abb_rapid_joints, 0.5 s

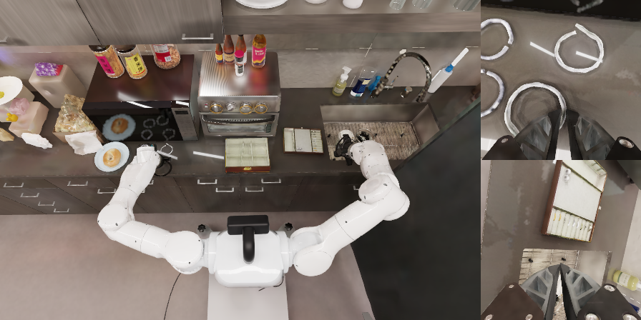R joints 57 -46 -104 -83 37 -24 13, 519 -464 133, 58 12 -81, 79 17 59, 0. L joints 8 -19 8 -80 -113 48 24, 511 445 23, 40 5 -92, 12 -99 0, 5. Camera -128 20 1253, 47 0 -88, -1 -100 -1
T_ROB_R: MoveAbsJ [57.1,-45.6,-103.5,-82.7,37.5,-23.9,13.5], vmax, fine, tool0;
T_ROB_R: g_MoveTo 0.0;
T_ROB_L: MoveAbsJ [7.5,-19.5,7.5,-79.8,-113.2,47.5,24.4], vmax, fine, tool0;
T_ROB_L: g_MoveTo 5.0;

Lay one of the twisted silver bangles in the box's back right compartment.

T_ROB_L: MoveAbsJ [5.0,-18.5,6.1,-81.7,-115.5,50.2,27.3], vmax, fine, tool0;
T_ROB_L: g_MoveTo 0.0;
